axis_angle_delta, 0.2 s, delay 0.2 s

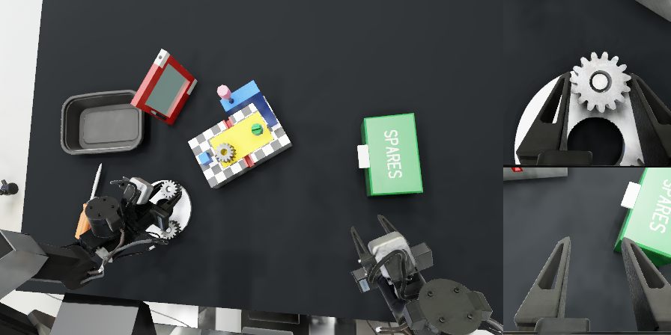R 266 -260 176, 74 35 -58, 43 -90 0, 39. L 325 158 28, 62 -34 -71, -47 -88 1, 42. Camera 299 -196 730, 11 22 -97, 2 -97 -22

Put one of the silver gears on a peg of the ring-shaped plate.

right position: 0.0 0.0 0.0; gripper: 4.0
left position: 0.0 0.0 -0.4; rotation: 0.18 0.97 0.17 0.4; gripper: 0.0
